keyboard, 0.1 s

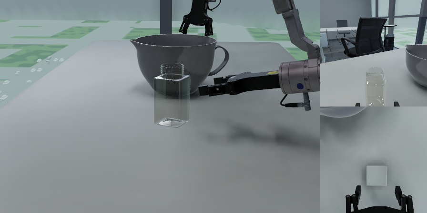R 107 208 1410, -15 96 -22, -82 0 57, 69. L 104 221 863, -85 22 48, 49 0 87, 69. Camera 313, 0 29 96, 100 0 0

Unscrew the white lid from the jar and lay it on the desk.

esc
